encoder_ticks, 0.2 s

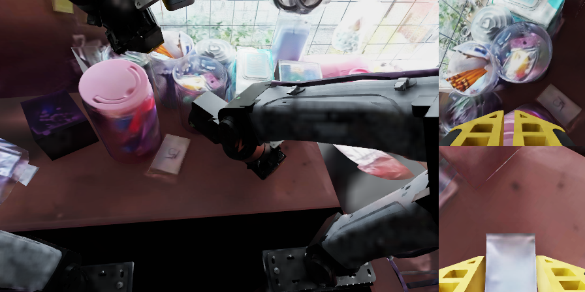R joints 42 85 47 -54 36 99, 226 -153 65, 38 -45 -81, -81 -58 -6, 35. L joints -23 85 95 -65 11 45, 323 57 285, 44 -40 -80, -88 -37 -30, 4. Camera -74 2 555, 55 -10 -83, -9 -99 6
2531,3013,2580,1434,2455,3172,35,1782,3015,3129,1313,2176,2564,4

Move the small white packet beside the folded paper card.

2600,3117,2663,1481,2445,3057,28,1782,3015,3129,1313,2176,2564,4
